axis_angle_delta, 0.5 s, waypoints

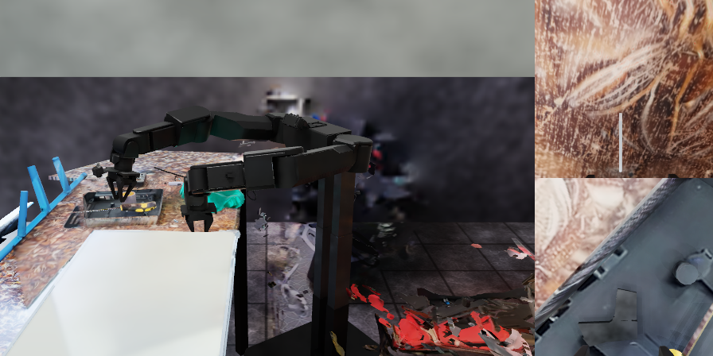R 806 -125 87, 23 6 -97, 30 -95 1, 31. L 653 138 20, 1 1 -100, -95 32 0, 31. Base. Camera 1238 1412 709, -51 -79 -34, -84 55 0

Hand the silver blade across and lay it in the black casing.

right position: -2.0 1.3 3.4; rotation: -0.06 -0.26 0.96 0.6; gripper: 3.2
left position: 0.1 -0.3 -0.8; rotation: -0.76 -0.02 -0.65 0.6; gripper: 2.7
base: 0.0 0.0 0.0
